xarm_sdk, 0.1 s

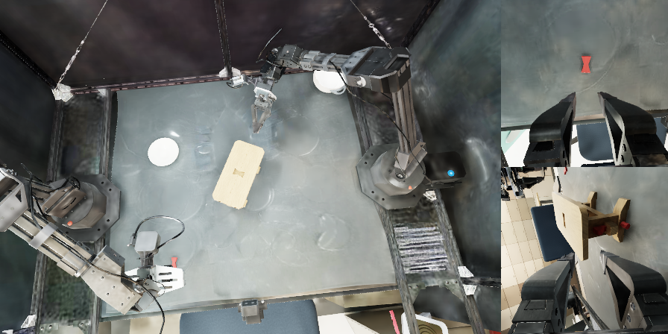R 158 -65 116, -83 42 -38, 34 -16 -93, 29. L -214 218 94, 19 -1 -98, -3 -100 0, 26. Camera -222 -22 923, 31 -2 -95, -10 -99 -2
right.set_servo_cartesian([158.4, -65.5, 115.8, -112.2, -0.3, 63.3])
right.set_gripper_position(392)
left.set_servo_cartesian([-213.9, 217.9, 94.5, 179.7, -10.7, -1.6])
left.set_gripper_position(356)

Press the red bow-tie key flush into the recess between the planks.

right.set_servo_cartesian([158.4, -65.4, 115.6, -112.2, -0.3, 63.3])
right.set_gripper_position(385)
left.set_servo_cartesian([-200.0, 215.0, 79.4, 180.2, -12.1, -0.7])
left.set_gripper_position(347)
